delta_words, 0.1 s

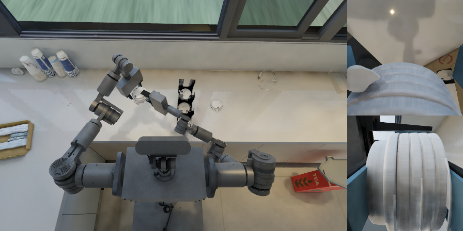R -152 906 597, -82 11 57, 13 99 0, 47. L -215 931 632, 13 99 0, 56 -7 82, 82. Camera 1248, 1 89 46, 100 -1 0

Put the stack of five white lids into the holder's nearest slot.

R right 29 up 22 near 16 tipaway 2 ccw 3 tipleft 2 close 4 L right 0 open 1
